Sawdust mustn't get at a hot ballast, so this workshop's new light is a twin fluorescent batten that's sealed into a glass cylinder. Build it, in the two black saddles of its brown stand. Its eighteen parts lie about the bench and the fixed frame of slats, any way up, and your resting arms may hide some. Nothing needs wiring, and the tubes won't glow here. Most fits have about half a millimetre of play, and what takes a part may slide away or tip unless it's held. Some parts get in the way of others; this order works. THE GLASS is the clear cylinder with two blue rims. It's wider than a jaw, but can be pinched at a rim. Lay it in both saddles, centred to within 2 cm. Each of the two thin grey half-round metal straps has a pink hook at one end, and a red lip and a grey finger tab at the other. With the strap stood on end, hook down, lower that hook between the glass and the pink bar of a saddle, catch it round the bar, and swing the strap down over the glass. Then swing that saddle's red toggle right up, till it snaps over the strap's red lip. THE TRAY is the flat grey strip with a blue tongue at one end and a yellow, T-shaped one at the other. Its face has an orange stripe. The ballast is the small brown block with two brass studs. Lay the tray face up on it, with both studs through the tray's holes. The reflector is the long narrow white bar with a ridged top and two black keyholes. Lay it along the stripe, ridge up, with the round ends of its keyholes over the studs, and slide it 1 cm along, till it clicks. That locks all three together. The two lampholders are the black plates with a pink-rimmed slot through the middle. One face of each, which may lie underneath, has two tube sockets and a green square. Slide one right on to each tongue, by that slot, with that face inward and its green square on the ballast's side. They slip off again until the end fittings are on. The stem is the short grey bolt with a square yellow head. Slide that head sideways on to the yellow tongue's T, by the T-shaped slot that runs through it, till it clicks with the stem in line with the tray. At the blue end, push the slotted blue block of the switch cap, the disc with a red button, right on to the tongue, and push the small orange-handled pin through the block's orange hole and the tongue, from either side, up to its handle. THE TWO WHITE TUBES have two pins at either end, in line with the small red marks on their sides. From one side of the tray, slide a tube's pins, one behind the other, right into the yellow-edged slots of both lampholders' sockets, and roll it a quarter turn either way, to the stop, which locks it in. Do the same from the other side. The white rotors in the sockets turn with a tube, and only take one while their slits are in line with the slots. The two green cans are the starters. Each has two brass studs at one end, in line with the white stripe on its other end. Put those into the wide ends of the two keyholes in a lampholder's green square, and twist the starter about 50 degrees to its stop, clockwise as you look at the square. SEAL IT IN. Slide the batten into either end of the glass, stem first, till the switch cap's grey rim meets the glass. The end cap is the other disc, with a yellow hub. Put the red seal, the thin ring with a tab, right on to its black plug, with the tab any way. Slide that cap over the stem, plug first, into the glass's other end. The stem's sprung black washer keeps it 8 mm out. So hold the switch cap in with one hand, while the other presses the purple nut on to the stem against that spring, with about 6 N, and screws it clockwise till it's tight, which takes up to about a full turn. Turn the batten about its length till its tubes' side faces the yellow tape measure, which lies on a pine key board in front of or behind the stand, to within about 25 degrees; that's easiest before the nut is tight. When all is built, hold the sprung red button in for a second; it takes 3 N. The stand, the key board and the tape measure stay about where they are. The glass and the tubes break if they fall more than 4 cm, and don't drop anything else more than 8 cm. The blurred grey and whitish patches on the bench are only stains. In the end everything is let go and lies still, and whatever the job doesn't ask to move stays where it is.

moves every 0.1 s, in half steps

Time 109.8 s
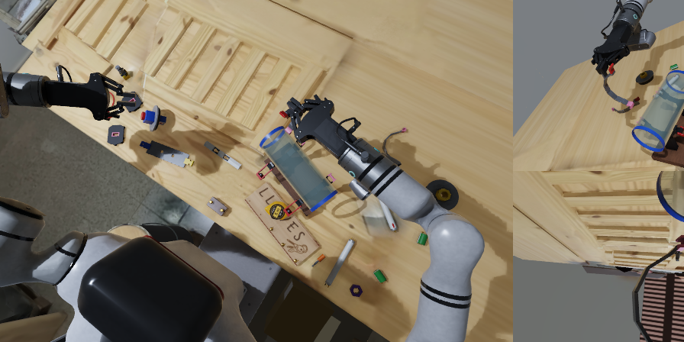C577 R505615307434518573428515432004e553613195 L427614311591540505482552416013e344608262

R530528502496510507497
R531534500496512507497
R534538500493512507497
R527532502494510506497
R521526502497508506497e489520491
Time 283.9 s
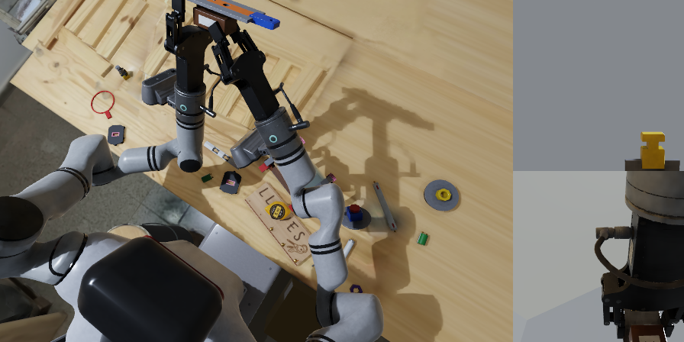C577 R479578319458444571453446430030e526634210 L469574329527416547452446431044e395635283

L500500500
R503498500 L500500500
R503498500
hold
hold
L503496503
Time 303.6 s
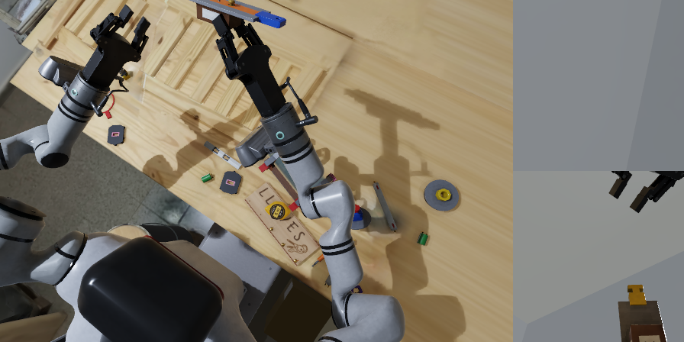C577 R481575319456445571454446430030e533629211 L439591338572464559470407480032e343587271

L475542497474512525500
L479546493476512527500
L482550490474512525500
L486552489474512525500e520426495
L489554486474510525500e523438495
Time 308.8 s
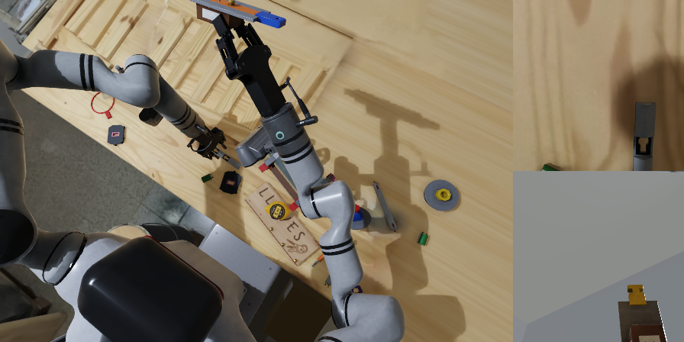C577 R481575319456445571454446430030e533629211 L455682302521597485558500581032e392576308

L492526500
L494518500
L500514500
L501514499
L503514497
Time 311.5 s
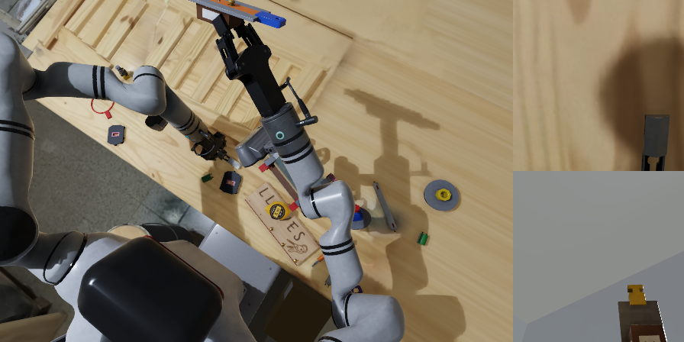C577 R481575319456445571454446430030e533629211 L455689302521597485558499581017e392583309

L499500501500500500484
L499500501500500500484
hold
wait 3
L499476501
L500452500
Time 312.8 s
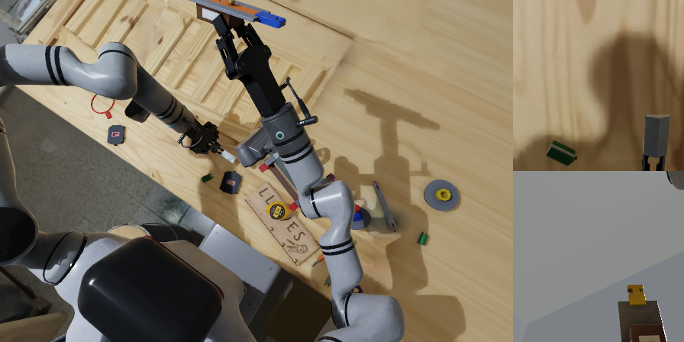C577 R481575319456445571454446430030e533629211 L454669302527595486556496583017e384571305

L496428501500496492490e462470481
L496458501e477486488
L493460499500498497490
L494440494500498494490
L496428499500496492490
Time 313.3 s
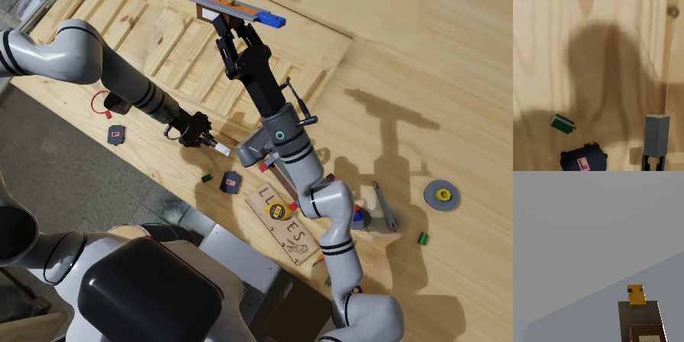C577 R481575319456445571454446430030e533629211 L454655302533594487554493584017e377564302

L496460499
L496460499500498497490
L496440496500498494490
L497426500500496492490
L494458500
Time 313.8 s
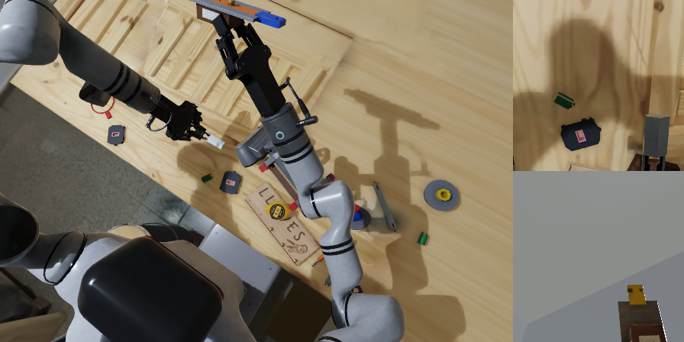C577 R481575319456445571454446430030e533629211 L453640302538592488551490585017e372557296

L496458501500496497490
Re507492501 L497440497500498494490
Re507492501 L499426501500498492490
L497458500
L496460499501496496490
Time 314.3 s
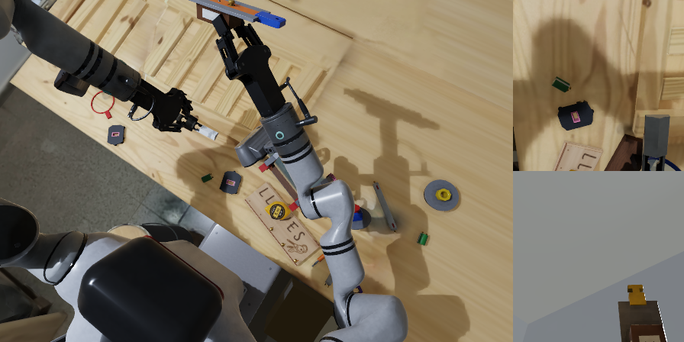C577 R481575320456445571454445430030e534628211 L452626302543589489548487587017e369552290

L496440496500496494490
L497428500500496492490e486488480
L499458501e492498491
R490500493504498490490 L493462499499498496490
R480502489507494482490 L494440497499498496490
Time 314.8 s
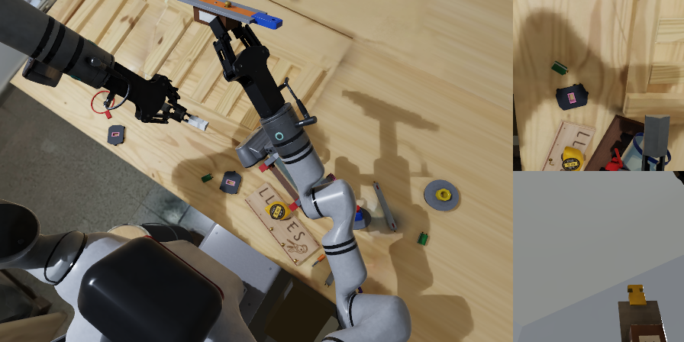C577 R480575319454445570453448429030e535628211 L452614302548587490546485588017e366549286

R479504487510494479490 L499426499500496492490
R489502491507498487490 L500458497
R486504491506496489490 L499458499500498497490
R480504489509494483490 L496440499500496494490
R479504487511494480490 L500426497502498490490
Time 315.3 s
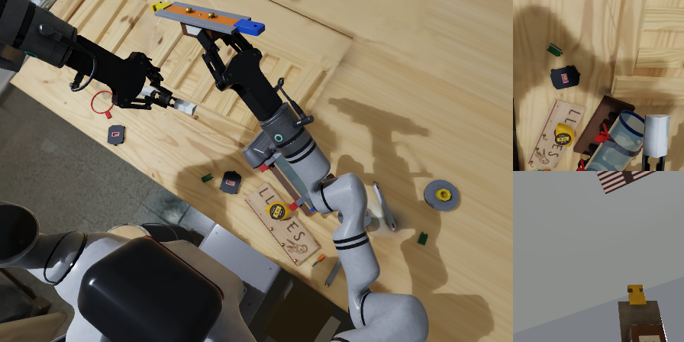C577 R475576315442448563450462422029e539622213 L451597302554584492542482589017e366545282

R489502491506496489490 L499458499
R486504491506496489490 L500458497499500496490
R482504487511494483490 L499440496499498493490
R477504486511494480490 L501428496500498492490
R487502493507498487490 L500456494
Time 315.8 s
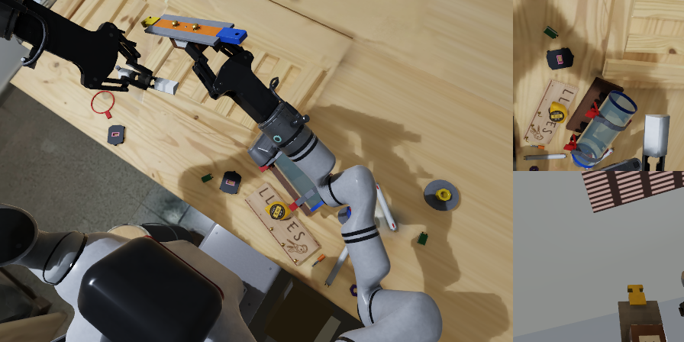C577 R471577312433452556449475418030e542617216 L450583302559581493538481590017e367544282

R487502490509496489490 L501458496501500496490
R482506487511494486490 L497440497500498494490
R479504487511494483490 L500432497500500492490
R487502493509496489490 L501458496
R483504489513494485490 L506480497500500497490
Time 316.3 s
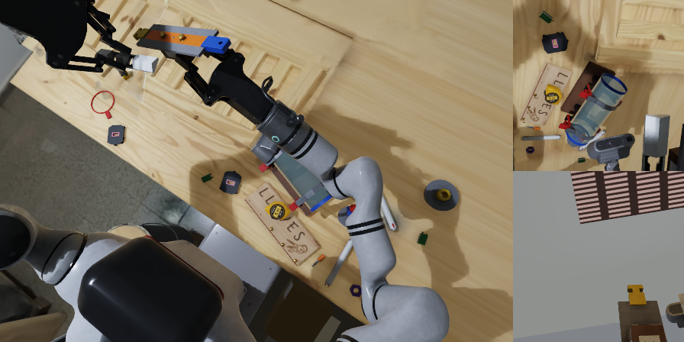C577 R466577309425455548451489414030e542613219 L450570302563578493536479591017e370543284

R470508481517490478490 L508486500500498497490
R468504479520488478490 L511502500
R475504483519490482490 L511518500
R479504487514492486490 L508520500
R487502493507496493490 L504510499
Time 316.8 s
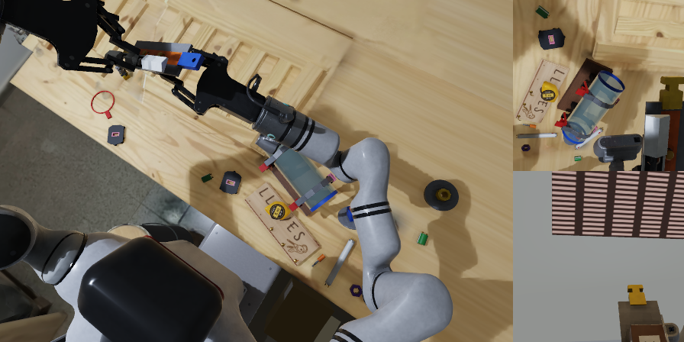C577 R460578305415462535458510410030e541608224 L452572302563577494535479591017e370544284

R489502494506496494490 L503504497
R489504494507496493490
R487502493509496492490
R486504491507496493490
R487504493507496493490
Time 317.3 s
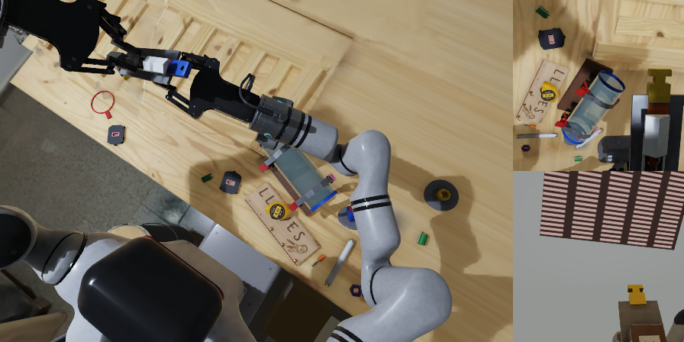C577 R457579303411465530462519409030e540606226 L453572302563577494535479591017e370544284

R492504494507496493490
R494502497
hold
hold
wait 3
L501504501
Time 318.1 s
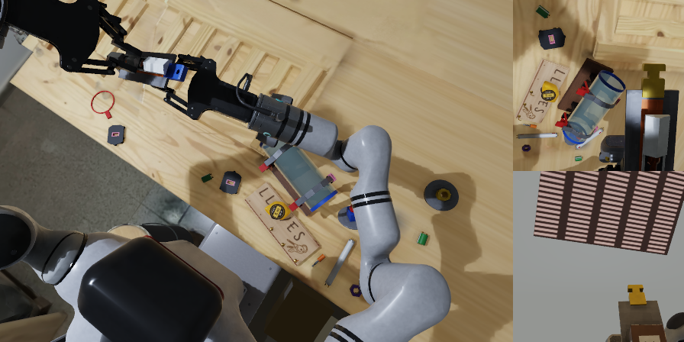C577 R456579302410467528464522409030e539605228 L453572302563577494535479591017e369544284

L501508504500500497490
L501510504
L500510506500500497490
L500506503
L497502503
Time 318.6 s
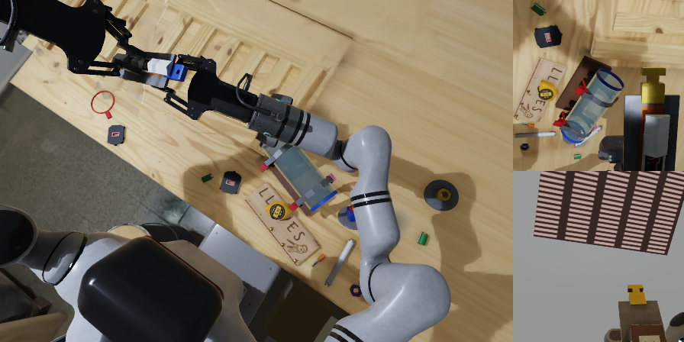C577 R456579302410467528464522409030e539605228 L453574303565576493535478591017e367544282

hold
hold
L500502500
L501504501
L503506500
L503506500
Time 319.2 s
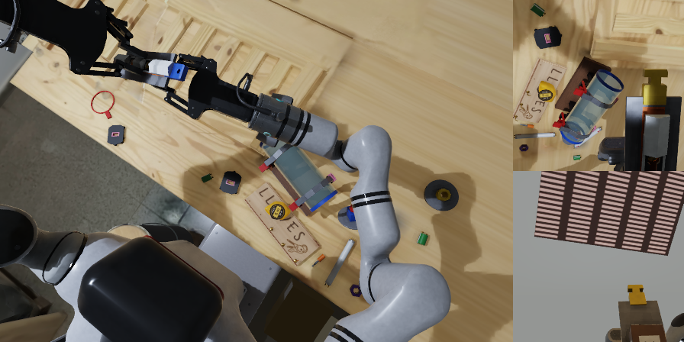C577 R456580303410467528464522409030e539605228 L453575303565576494535477591017e367544282

L503506500
L503504500
L503504500
L504506499
L500500500
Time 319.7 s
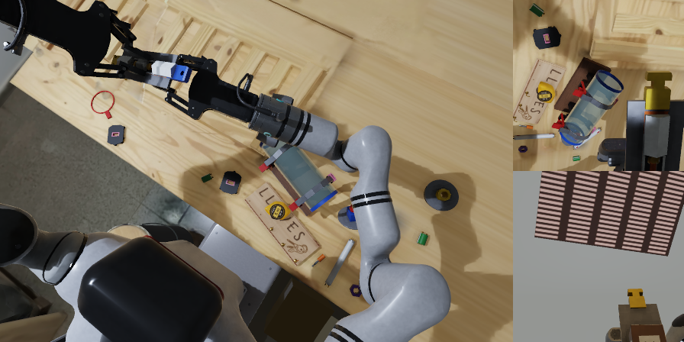C577 R456580303410467528464522409030e539605228 L454576303565576494535477591017e367544282

R499496499 L500500500
R499496499
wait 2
L503504500
L504508501
L500500500
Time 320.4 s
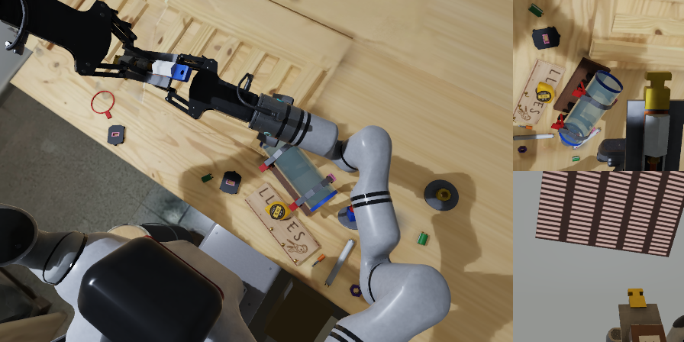C577 R456580303410467528464522409030e539605228 L454576303565576494535477591017e367544282

R499496496 L500500500
R499496496
L499502501
L499500501
L497498503
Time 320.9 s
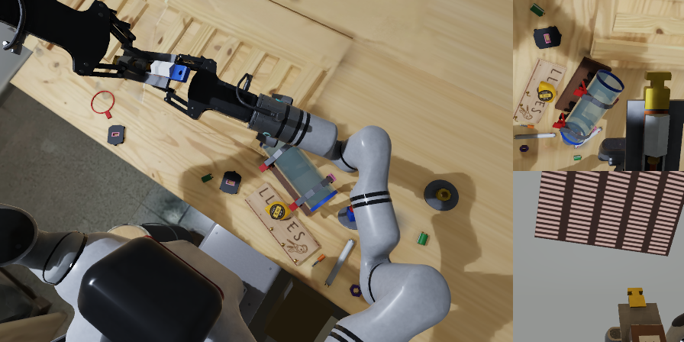C577 R456580303410467528464522409030e539605228 L453576303565576493535478591017e367544282

hold
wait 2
L500504503
L501508504
L503508503
L503508503
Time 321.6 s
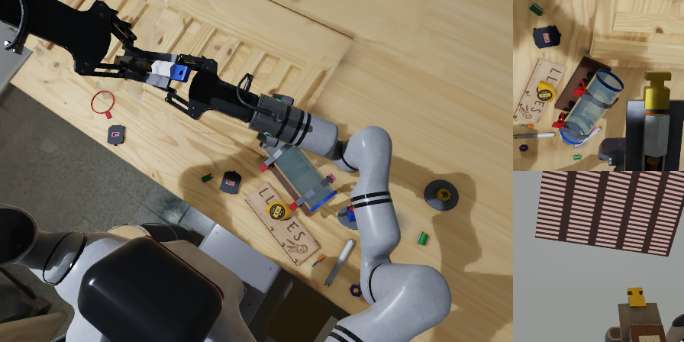C577 R456580303410467528463522409030e539605227 L454576303565575493535477591017e367544282

L500500500
R497496497 L500500500
R499496499
hold
hold
L499498501
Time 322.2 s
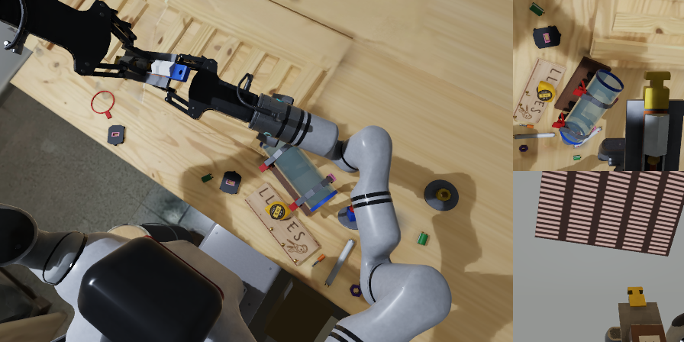C577 R456580303410467528464522409030e539605228 L454576303565576493535477591017e367544282

L497494500
L497492500
L496492501
R499504501 L497496503
R500506503 L499498504
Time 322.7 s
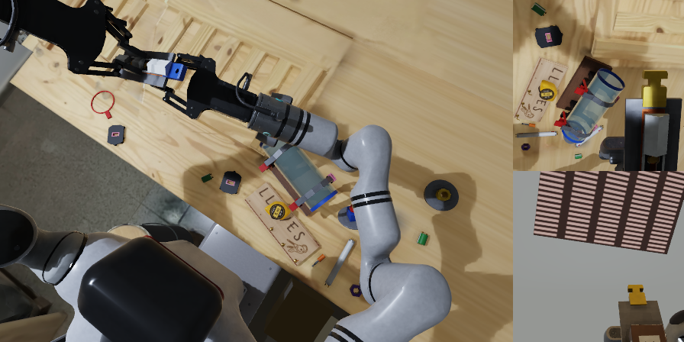C577 R456579302410466528464522409030e539604228 L453574303565576493536478591017e367544282

R500506503
R501504501
R501504501
R501504501
R501504501
R501504501
R501504501
R500504500
R500504500 L501500501500496500490
L503500500
L503500500
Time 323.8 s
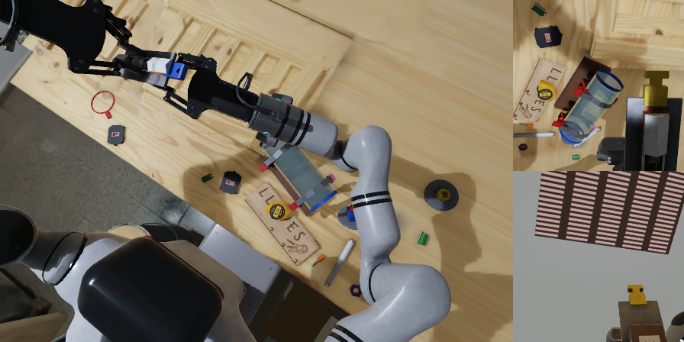C577 R456579303410466528464522409030e539605228 L453574303565576494534478591017e367544282

L504502499
L506504500
L504504499
L504504499
L500500500
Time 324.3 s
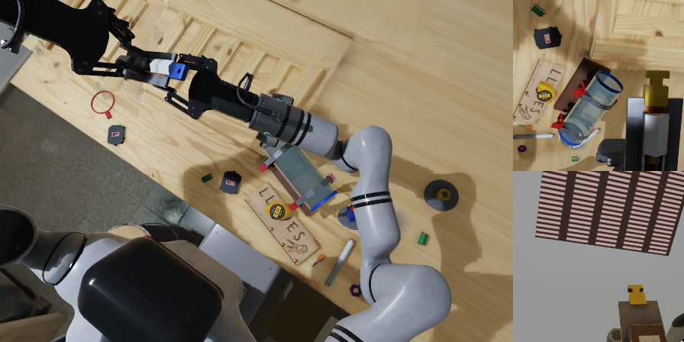C577 R456580303410467528463521409030e539605227 L453575303565576494534478591017e367544282

L500500500
hold
hold
hold
L503504500
L504506501
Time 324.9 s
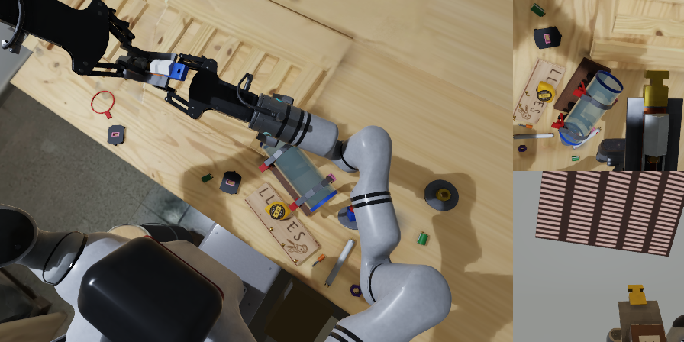C577 R456580303410467529463521409030e539605227 L453576303565576494534478591017e367544282

L506506500
R499496499 L500500500
R497494497 L500500500
R499494496
R499494496
R499494496
R499494496 L499494499
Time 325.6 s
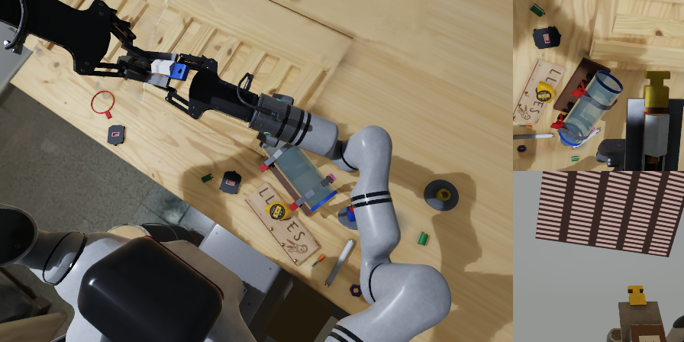C577 R456580303410467529463521409030e539605228 L454576304565576494534478591017e367544282

R499494496 L497486500
L499488501
L500496503
hold
R504500507 L501502493
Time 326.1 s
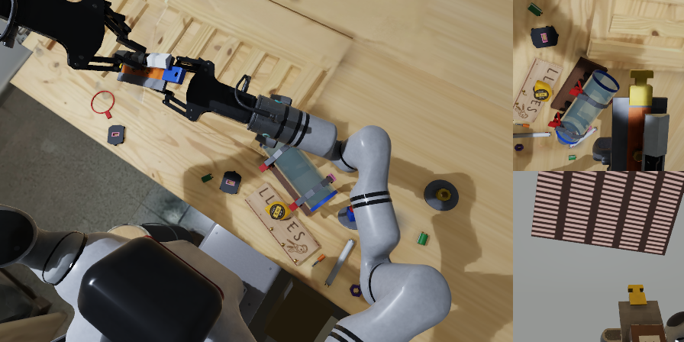C577 R456579302410467527465522409030e539605228 L453574305565576495533477592017e367544282

R504500507 L501502493
R503500506 L500502492
R501500504 L500502492
R501500504 L500502492
R501500504 L500502492
R501500504 L500502492
R501500504 L500502492
L499502496
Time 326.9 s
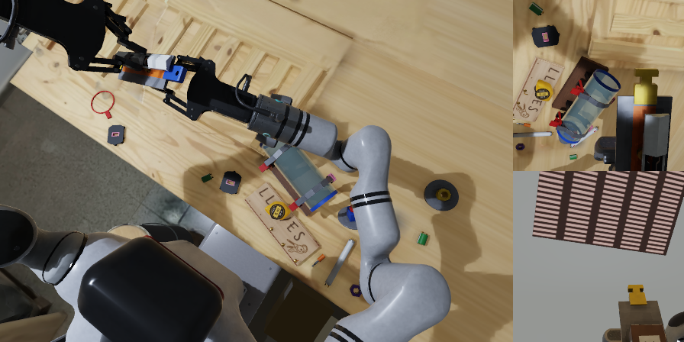C577 R456580302410467527464522409030e539605228 L453574304565576495533477592017e367544282

hold
hold
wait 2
L500502494
L499502493499502499490
L499502493
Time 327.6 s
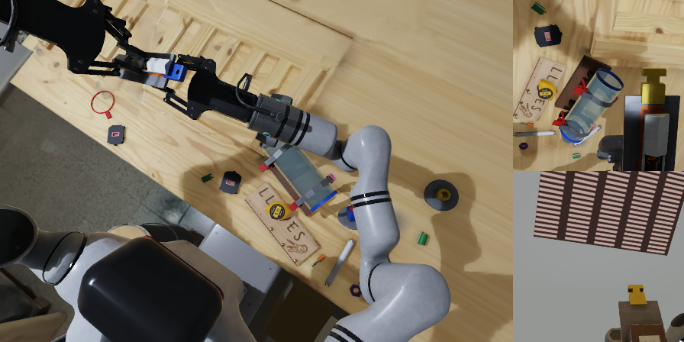C577 R456580302410467528464522409030e539605228 L453574303565575494534478591017e367544282

L499502496
L500502497
L503504497
L503504497
L503504497
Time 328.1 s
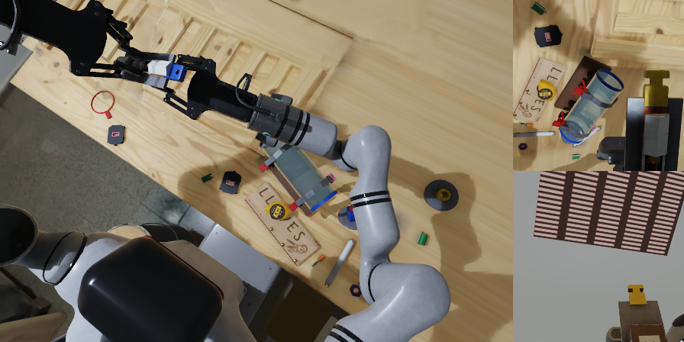C577 R456580302410467528464522409030e539605228 L453575303566575494534478591017e366543281

L503506497
L500500500
R500496497 L500500500
hold
hold
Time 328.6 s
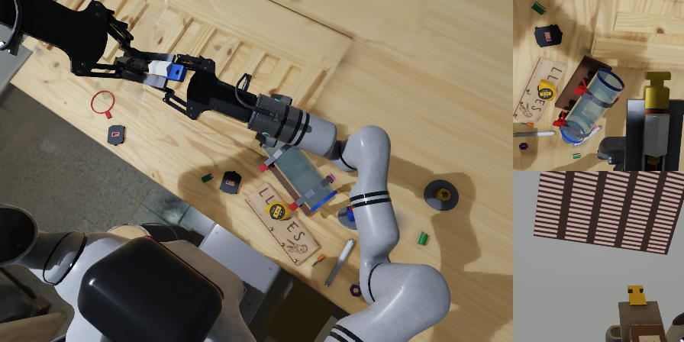C577 R456579302410467528464522409030e539605228 L453575303566575494534478591017e366543281

hold
L501504501
L501506501
L503506500
L503506500
L503506500
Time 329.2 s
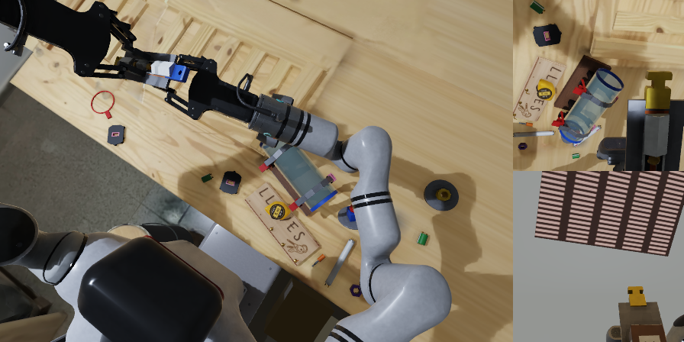C577 R456580303410467528464522409030e539605227 L454576303566575494534478591017e366544281

L500500500
R499496499
hold
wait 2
L501504501
L501506501
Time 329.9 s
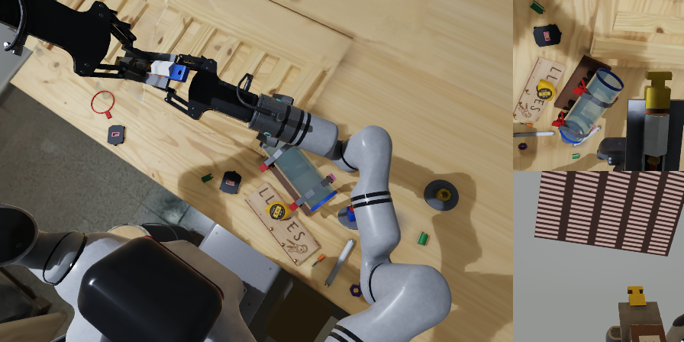C577 R456580303410467528464522409030e539605228 L454576303566575494534478591017e366544281

L503508500
R497498497 L500500500
R497496497 L500500500
R497498497
L499502501
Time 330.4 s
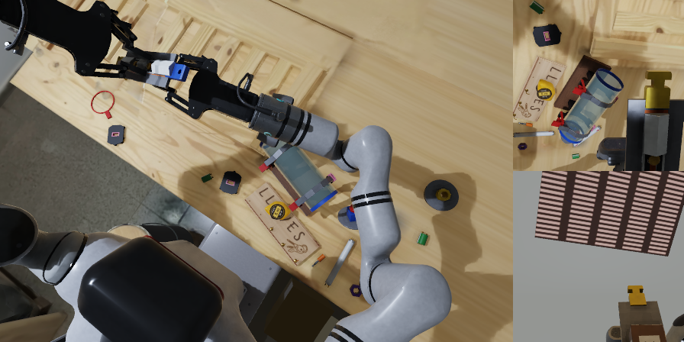C577 R456580303410467528464522409030e539605228 L454576303566575494534478591017e366544281

L499500501
L496498501
hold
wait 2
L501502501
L501504501
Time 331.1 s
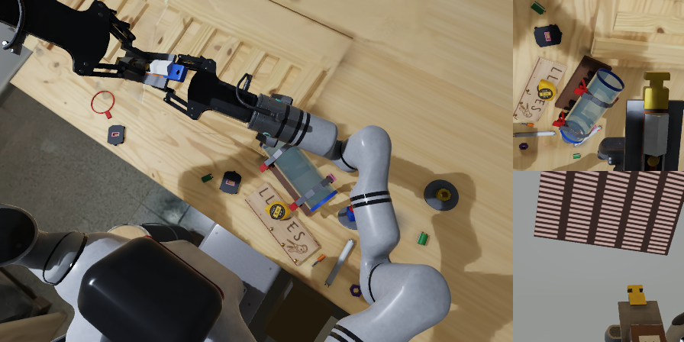C577 R456580303410467528464522409030e539605228 L453576303566575493535478591017e366544281

L503506503
L504508501
L504508501
R499498499 L500500500
R497496497 L500500500
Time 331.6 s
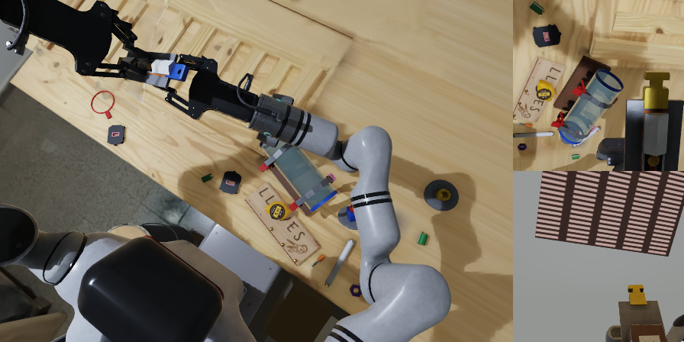C577 R456580303410467528464522409030e539605228 L454576304566575494534478591017e366544281

R497496497
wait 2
L503504500
L503506500
R500498497 L503506500
R499496496 L500500500
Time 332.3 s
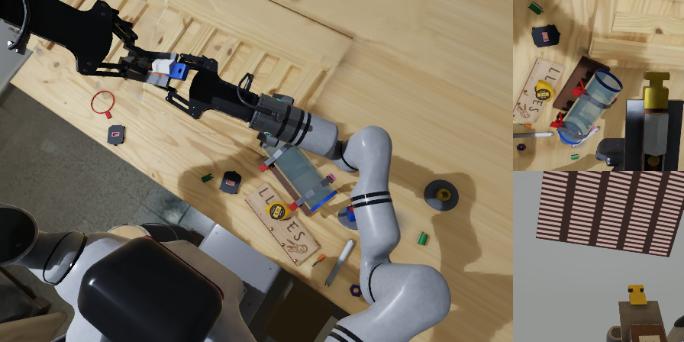C577 R457580303410467529463522410030e539605228 L454577304566575494534478591017e366544281

R497496494
R497496497
R499496499 L499498501
R500496497
hold
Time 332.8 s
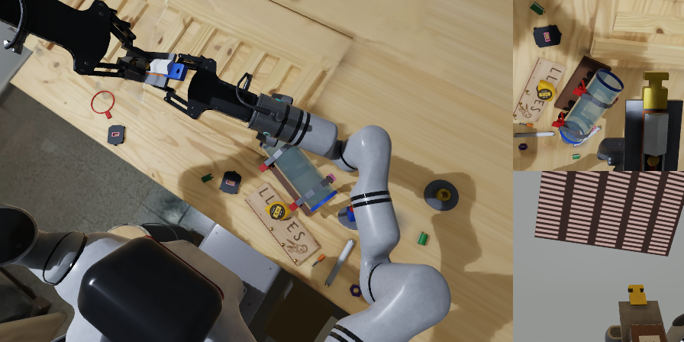C577 R456580303410467528464522409030e539605228 L453576304566575493535478591017e367544282

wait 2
L499496501
L496492501
L496494501
R501504501 L497498503
R501504501 L499500504
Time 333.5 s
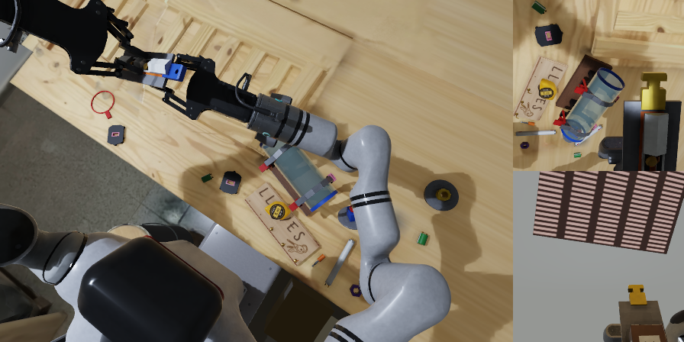C577 R456579302410466527464522409030e539605228 L453575303566575493535478591017e367544282

R500504503 L499500504
R500504503 L499500504
R501504501 L499500504
R501504501 L499500504
R500504503 L499500504
R500504503
R501504501 L497494500
R501504501 L494488497
R501506504 L494486497
R503510506 L493484499
R504514507 L494490500
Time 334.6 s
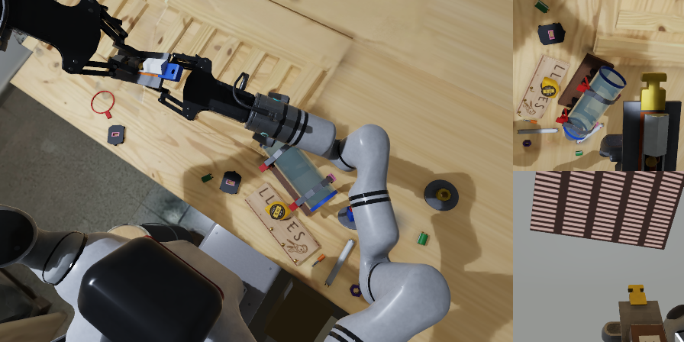C577 R455577301410465526465522409030e539604228 L453573302566575492535479591017e367544282

R507518510 L496494501
R506518511496504496490 L496496504
R506518511496504496490 L496496504
R507520510 L497496503
R507520510 L497496503
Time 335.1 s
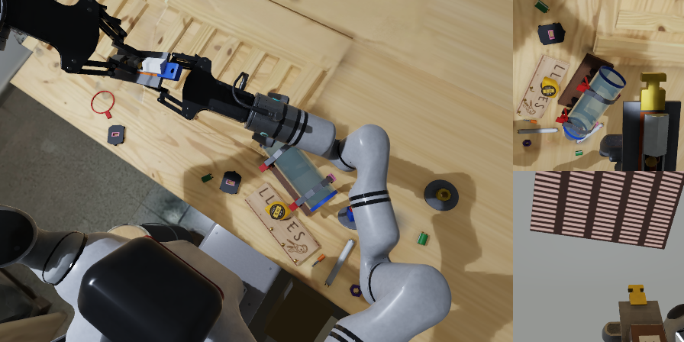C577 R455577301410465526465522409030e539604228 L452573302566575492535479591017e367544282

R507520510 L497496503
R507520510 L497496503
R507520510 L499502504
R507520510 L500506506
R506518509 L501508507
R506514509 L501510507
R504512507 L503512506
